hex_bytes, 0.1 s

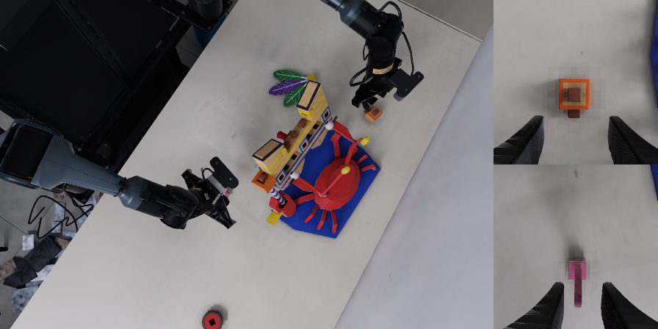R -67 863 111, 27 94 22, 66 -1 -75, 27. L 338 875 364, 24 94 -25, -71 0 -70, 51. Camera 964, 0 98 21, 100 0 0

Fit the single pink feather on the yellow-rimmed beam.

803800821800800800BDE8008008008008008007AB
